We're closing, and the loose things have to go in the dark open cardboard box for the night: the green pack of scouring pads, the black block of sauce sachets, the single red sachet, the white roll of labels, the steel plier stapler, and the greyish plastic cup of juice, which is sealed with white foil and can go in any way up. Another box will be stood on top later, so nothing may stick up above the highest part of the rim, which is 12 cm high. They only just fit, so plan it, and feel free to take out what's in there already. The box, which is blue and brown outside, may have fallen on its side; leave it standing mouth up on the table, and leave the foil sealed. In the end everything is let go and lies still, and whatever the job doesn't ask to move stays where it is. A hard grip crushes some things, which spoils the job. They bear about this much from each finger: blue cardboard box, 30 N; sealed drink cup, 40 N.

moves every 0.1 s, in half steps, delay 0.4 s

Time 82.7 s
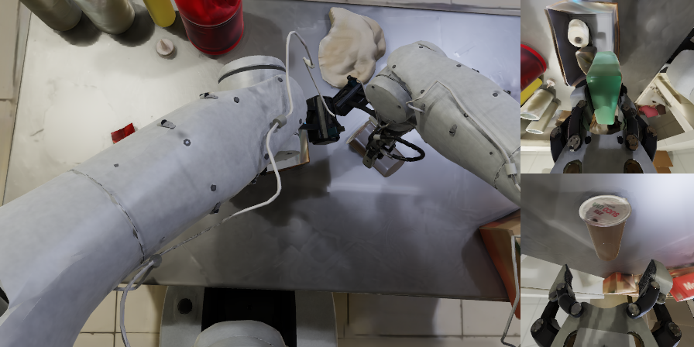C585 R571695279521596481569499572121e585586238 L501662272500600499513499401031e457554226

L496500503
hold
hold
hold
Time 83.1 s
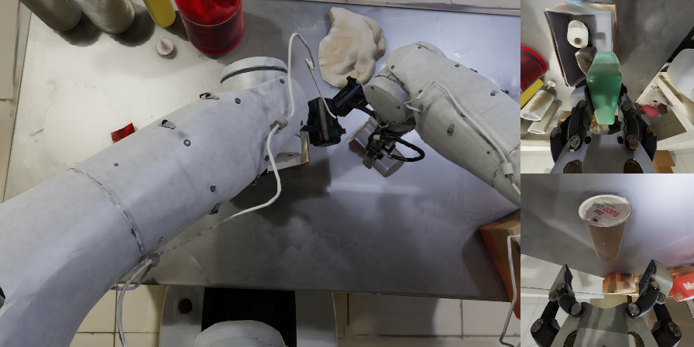C585 R571695279522596480569499572121e584586238 L501662272501600499512499401031e456554227

hold
L500524500
L500548500
L500566498496500501490
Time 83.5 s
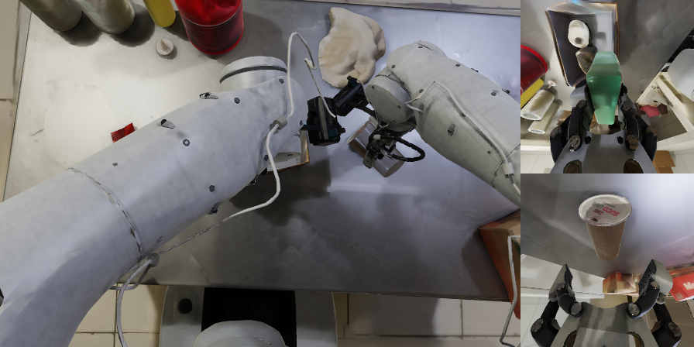C585 R571695279522596480569499572121e584586238 L501662273500600499513499401031e457555227

L498572498e498548537
L496576501496500499490e492554540
L497574496493500497490
L498546498
L496536499496498501490
